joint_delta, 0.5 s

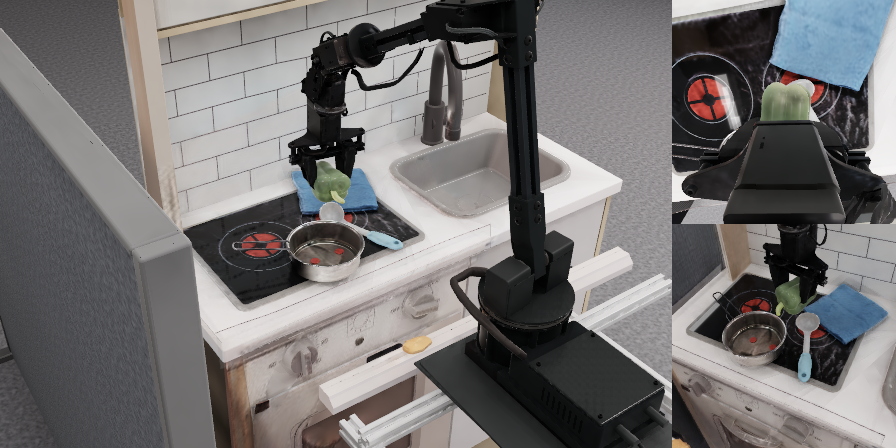R joints 7 12 17 4 58 13, 322 41 92, 2 1 -100, -15 -99 -1, 39. Camera -462 528 651, 69 -44 -57, -54 -84 0

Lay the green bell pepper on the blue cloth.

R429607357506544419461
